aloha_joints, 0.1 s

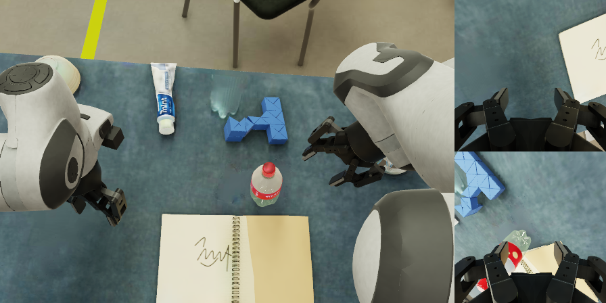R joints 9 7 -16 -143 44 132 -57, 427 -221 108, -6 50 -86, -54 -75 -39, 60. L joints 11 -13 -23 -159 -17 135 -23, 319 170 133, -20 -8 -98, -33 -93 14, 60. Camera 48 -63 1008, 41 2 -91, 4 -100 0
[0.190, -0.234, -0.401, -2.782, -0.296, 2.360, -0.395, 0.71, 0.157, 0.124, -0.286, -2.501, 0.775, 2.311, -0.986, 0.71]

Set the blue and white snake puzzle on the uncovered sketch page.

[0.188, -0.221, -0.401, -2.777, -0.298, 2.360, -0.393, 0.70, 0.276, 0.223, -0.247, -2.380, 0.729, 2.444, -0.475, 0.71]
